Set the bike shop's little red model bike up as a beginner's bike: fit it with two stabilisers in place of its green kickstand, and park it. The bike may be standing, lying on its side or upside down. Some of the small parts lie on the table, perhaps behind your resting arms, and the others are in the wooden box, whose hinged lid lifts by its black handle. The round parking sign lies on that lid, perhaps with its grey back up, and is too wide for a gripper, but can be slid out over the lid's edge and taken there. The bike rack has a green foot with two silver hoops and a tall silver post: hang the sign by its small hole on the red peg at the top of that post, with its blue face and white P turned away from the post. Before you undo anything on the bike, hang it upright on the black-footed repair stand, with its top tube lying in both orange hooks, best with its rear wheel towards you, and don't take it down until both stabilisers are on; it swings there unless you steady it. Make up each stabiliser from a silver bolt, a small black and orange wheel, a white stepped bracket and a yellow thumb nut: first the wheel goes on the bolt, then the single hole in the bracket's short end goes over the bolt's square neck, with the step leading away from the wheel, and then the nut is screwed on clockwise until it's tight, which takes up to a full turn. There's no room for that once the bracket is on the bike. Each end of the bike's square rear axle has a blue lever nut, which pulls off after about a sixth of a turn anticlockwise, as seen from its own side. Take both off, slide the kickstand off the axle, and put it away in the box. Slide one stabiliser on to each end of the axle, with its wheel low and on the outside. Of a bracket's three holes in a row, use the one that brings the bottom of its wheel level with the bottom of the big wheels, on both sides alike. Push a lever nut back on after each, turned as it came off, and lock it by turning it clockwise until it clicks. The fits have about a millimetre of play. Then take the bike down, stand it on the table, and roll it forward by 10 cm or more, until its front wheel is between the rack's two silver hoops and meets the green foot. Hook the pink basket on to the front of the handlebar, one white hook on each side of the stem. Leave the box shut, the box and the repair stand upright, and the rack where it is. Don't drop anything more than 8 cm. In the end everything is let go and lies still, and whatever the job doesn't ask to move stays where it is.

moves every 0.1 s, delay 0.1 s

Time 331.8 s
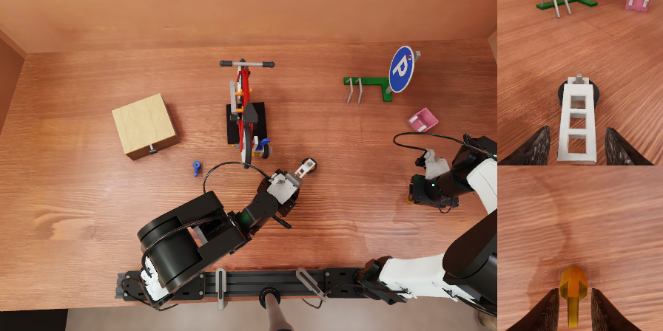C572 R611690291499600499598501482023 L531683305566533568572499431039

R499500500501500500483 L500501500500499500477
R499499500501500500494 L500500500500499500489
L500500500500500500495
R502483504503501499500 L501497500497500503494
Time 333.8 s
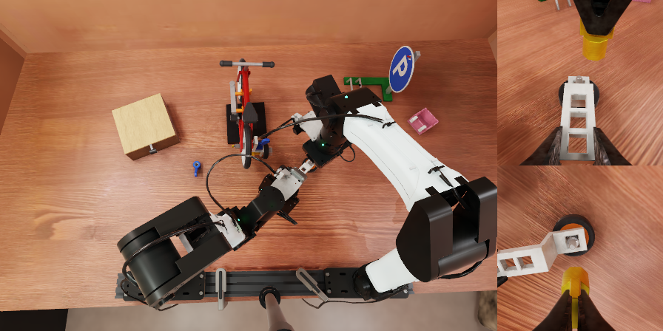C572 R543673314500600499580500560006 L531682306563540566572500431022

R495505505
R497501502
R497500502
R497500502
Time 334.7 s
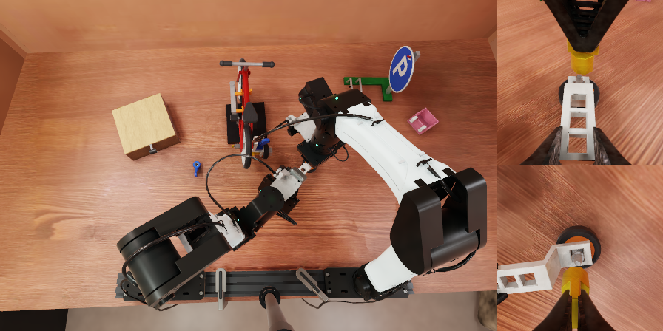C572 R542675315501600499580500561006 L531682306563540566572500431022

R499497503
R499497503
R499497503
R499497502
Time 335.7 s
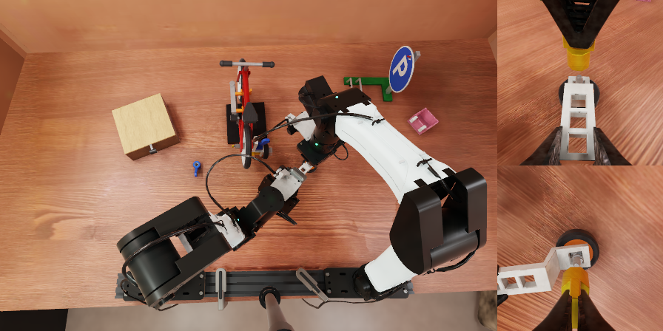C572 R542675316500600500579500562006 L531682306563540566572500431022

R503514499499501501500
R504513495
R505512491496501500500
R506512490496501499500
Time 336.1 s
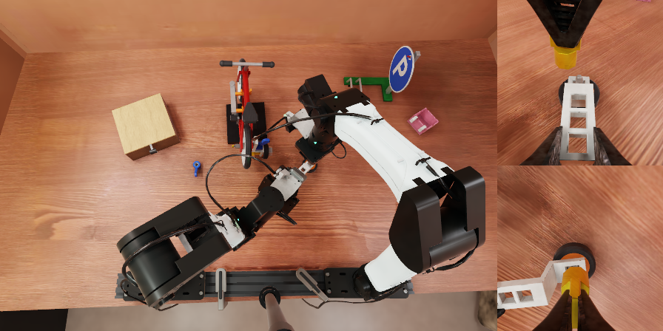C572 R541675318498600503578500562006 L531682306563540566572500431022

R506511490496501499500
R507511491496501499500
R506511491496501499500
R505508493497501499500
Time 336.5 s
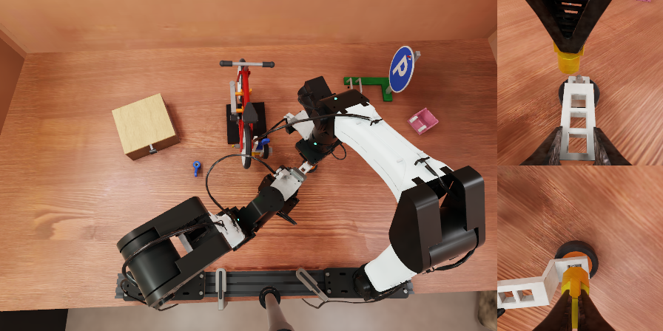C572 R541677317499600501578501562006 L531682306563540566572500431022

R504505496
R502502499
hold
hold
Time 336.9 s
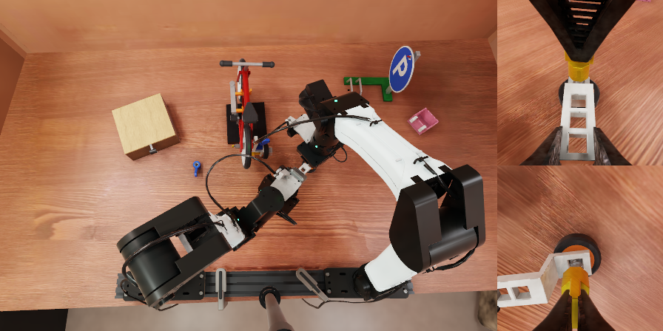C572 R542678316499600499579501562006 L531682306563540566572500431022

hold
R501502500
R502505500501500499500
R502504500
R502502499
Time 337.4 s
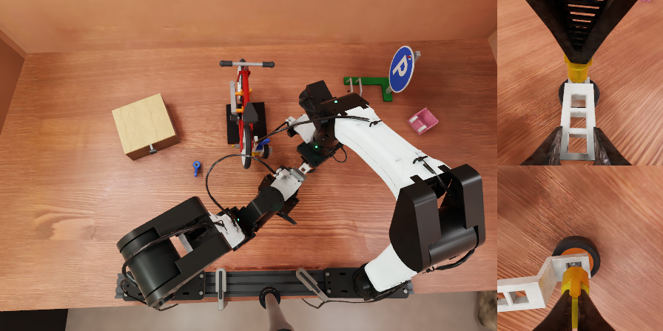C572 R542679316499600500579501561006 L531682306563540566572500431022

hold
hold
R501502500
R500504500
R500504500
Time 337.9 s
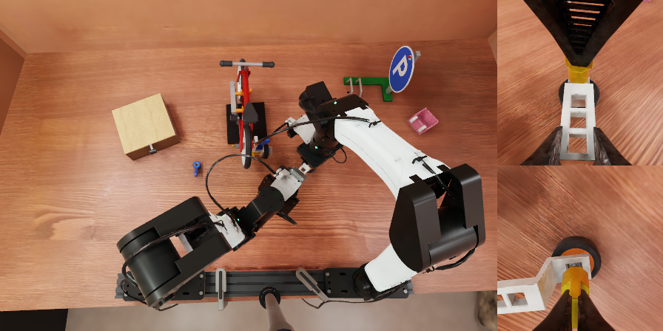C572 R542680316499600500579501561006 L531682306563540566572500431022

R501503499
hold
hold
hold
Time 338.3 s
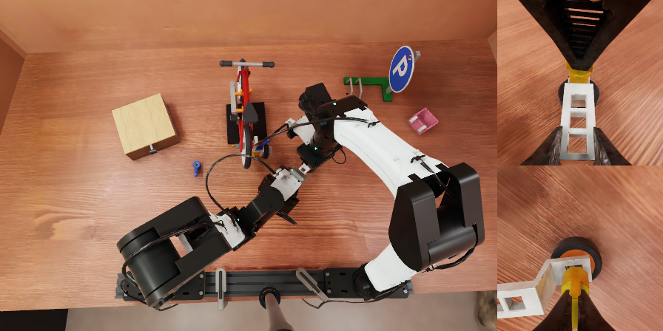C572 R542681316499600500579501561006 L531682306563540566572500431022

R500502500500499499500
R499505500
R499505500
R500503499
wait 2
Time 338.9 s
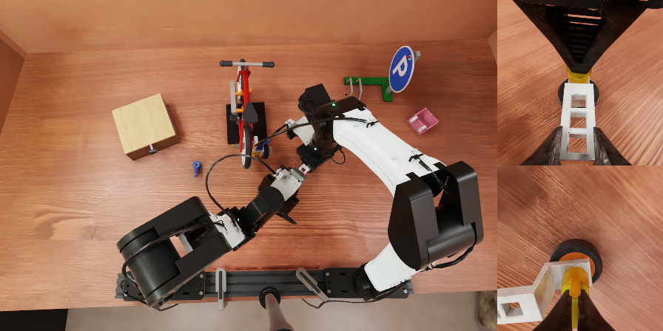C572 R542681316499600500579501561006 L531682306563540566572500431022

R498501499500518500500
R496501498500537500500
R497502498500556501500
R497502498500566501500
R498502498500570501500
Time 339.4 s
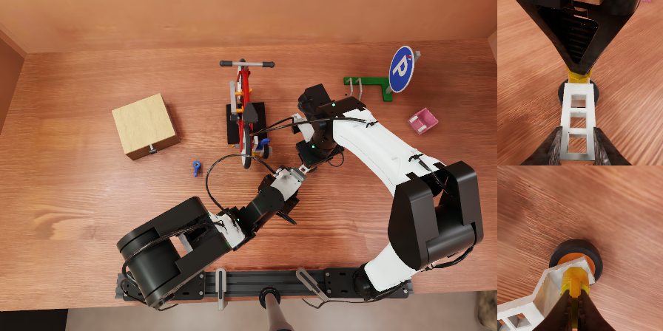C572 R542682316499600500597501525006 L531682306563540566572500431022

R498502498500572501500
R498501500500572501500
R497500501501573502500
R498500501501573502500
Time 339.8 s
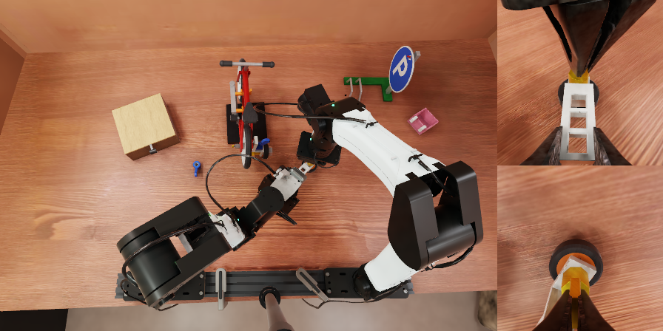C572 R542682316499600500591501458006 L531682306563540566572500431022

R498500501500573501500
R499501501500572501500
R499501501500571501500
R499501500500562500500
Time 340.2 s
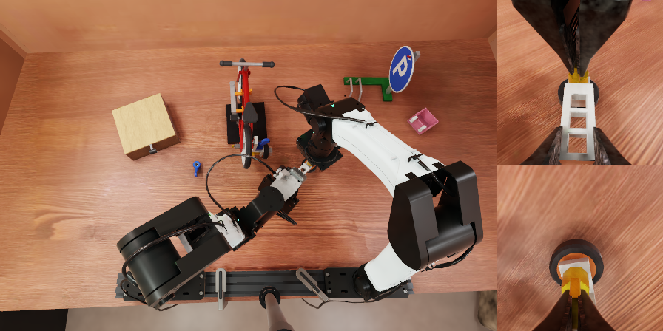C572 R542682316499600501551501414006 L531682306563541566572500431022

R499502500500554500500
R499502500500539500500
R500502500500528499500
R500502499500517499500
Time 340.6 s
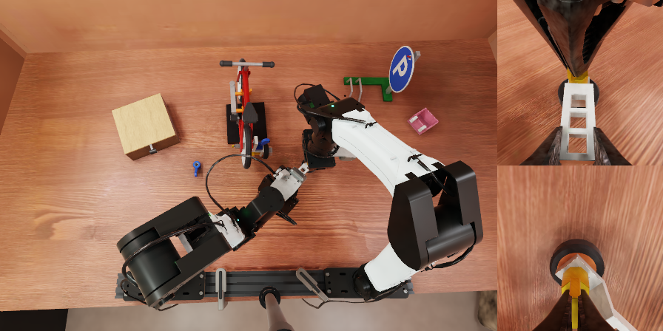C572 R542682316499600501505501400006 L531682306563541566572500431022

R500502499500510499500
R500502499500505499500
R500501499500503499500
hold
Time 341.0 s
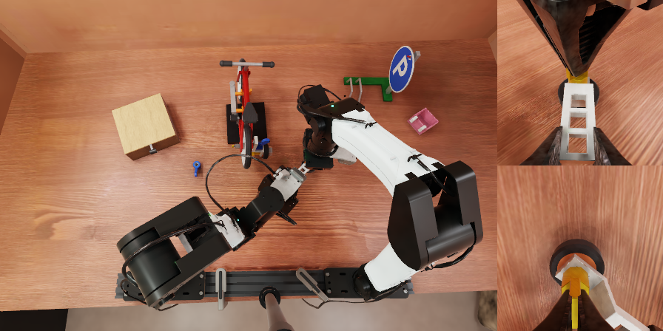C572 R542682316499600501495501400006 L531682306563541566572500431022

R500501499500502499527
R500501499500502499527
R500501500500501499515
hold
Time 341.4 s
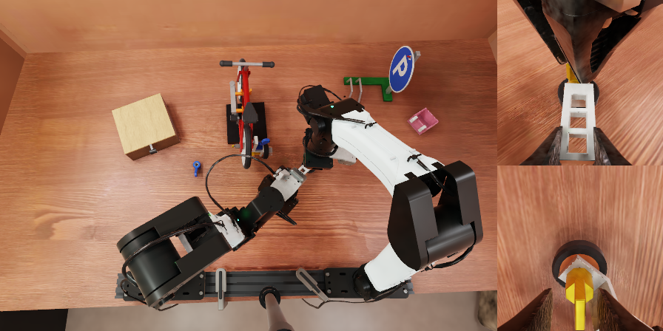C572 R542682316500600502493502400032 L531682305563541566572500431022

R501492497498487499500
R504484495497475499500
R502483498498453499500
R498484504500436502500
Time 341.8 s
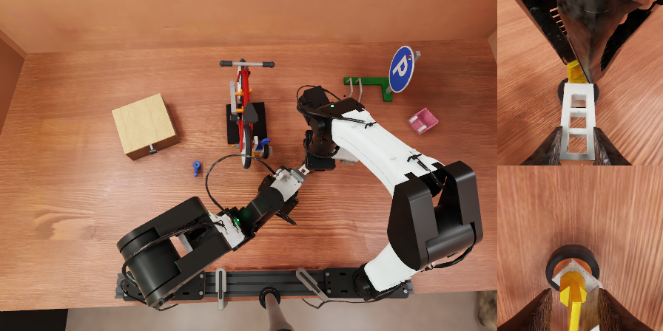C572 R543682314502600498504497400032 L531682305564541565571499430022

R496484511503426504500
R496485511503421504500
R496485510502420504500
R496485510502419504500
